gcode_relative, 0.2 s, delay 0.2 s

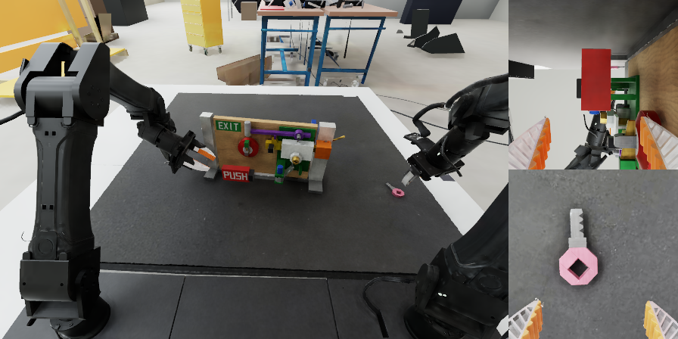R 335 -430 74, 28 1 -96, 32 -94 9, 55. L 375 139 91, -16 -87 -47, 99 -17 -1, 46. Camera -123 -2 487, 76 2 -65, 2 -100 0

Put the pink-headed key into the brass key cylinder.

T1 G91 G1 X0.1 Y0.0 Z0.3 A0.1 B0.0 C0.0 S54.4
T2 G91 G1 X0.0 Y0.0 Z0.0 A0.0 B0.0 C0.0 S46.4
